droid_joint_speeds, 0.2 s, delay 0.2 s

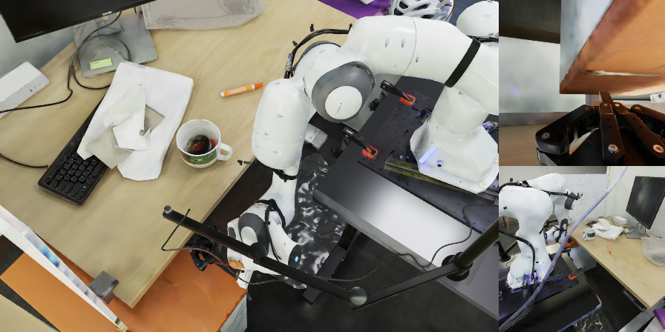R joints 37 80 25 -91 -142 116 150, 420 533 -100, 82 24 -51, -27 96 1, 0. Camera -9 835 1183, 30 -41 -86, -81 -59 0

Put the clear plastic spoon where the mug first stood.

[0.00, 0.07, 0.04, 0.14, 0.06, -0.01, -0.06, 0.99]
